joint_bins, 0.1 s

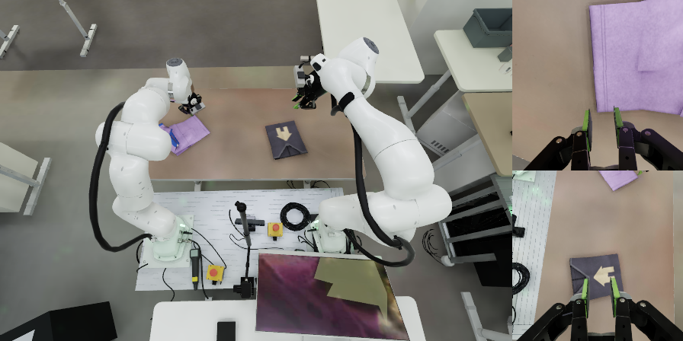R joints 8 -29 2 -124 32 105 -90, 413 -207 360, 9 52 -85, 98 9 16, 31. L joints -27 19 18 -108 -8 126 137, 610 302 60, 0 0 -100, -65 76 0, 31. Camera -240 -25 1150, 41 -1 -91, -3 -100 0

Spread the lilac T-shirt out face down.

130 134 129 140 132 123 137 102 128 128 128 128 128 128 128 89
